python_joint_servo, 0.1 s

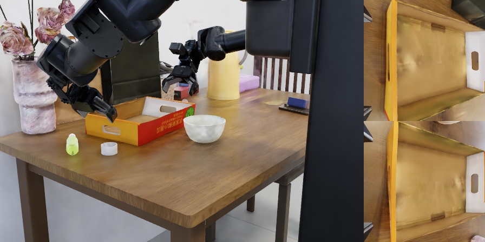R joints -30 -31 44 -68 5 1 69, 448 -131 77, -8 64 -77, 99 13 0, 106. L joints -15 53 -37 -81 9 2 -60, 400 269 76, 7 -64 -76, -99 -11 0, 106. Camera -532 1043 395, 61 -75 -26, -78 -63 0
right.servo_j([-0.518, -0.538, 0.768, -1.190, 0.083, 0.018, 1.203])
right.gripper.move(0.106)
left.servo_j([-0.259, 0.919, -0.652, -1.415, 0.151, 0.028, -1.054])
left.gripper.move(0.106)

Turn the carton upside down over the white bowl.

right.servo_j([-0.532, -0.482, 0.789, -1.058, 0.105, -0.062, 1.169])
left.servo_j([-0.283, 0.850, -0.678, -1.303, 0.109, -0.032, -1.045])
left.gripper.move(0.107)
